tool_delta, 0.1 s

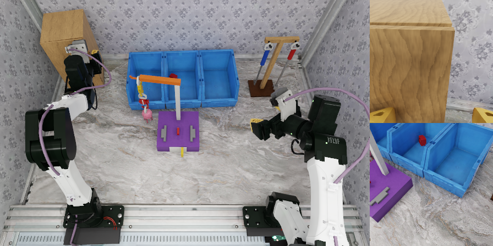R 245 666 410, -50 50 70, 81 -1 59, 93. L -373 715 703, -18 14 97, 98 -1 18, 55. Camera 943, 0 87 49, 100 0 0

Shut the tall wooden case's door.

R500500500500500500501 L490503504499499501499
